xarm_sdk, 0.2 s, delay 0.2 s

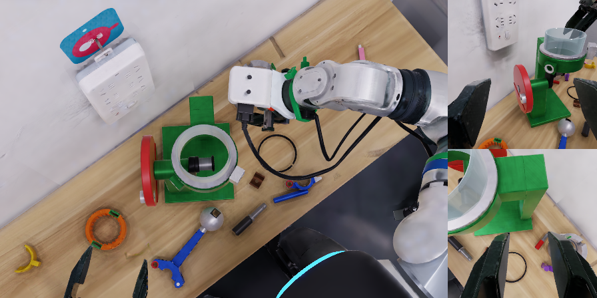R 302 -110 214, 41 45 -80, 76 -64 3, 30. L 225 167 244, 62 -78 -6, -78 -62 1, 70. Camera 127 59 1050, 17 -12 -98, -60 -80 0
right.set_servo_cartesian([302.0, -110.4, 213.6, 177.7, -37.1, 51.3])
right.set_gripper_position(318)
left.set_servo_cartesian([225.3, 167.2, 244.1, 174.7, -86.7, -46.3])
left.set_gripper_position(748)

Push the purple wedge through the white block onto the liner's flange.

right.set_servo_cartesian([296.5, -138.5, 165.7, 178.0, -40.6, 39.2])
right.set_gripper_position(319)
left.set_servo_cartesian([225.3, 167.4, 244.1, 174.5, -86.7, -46.2])
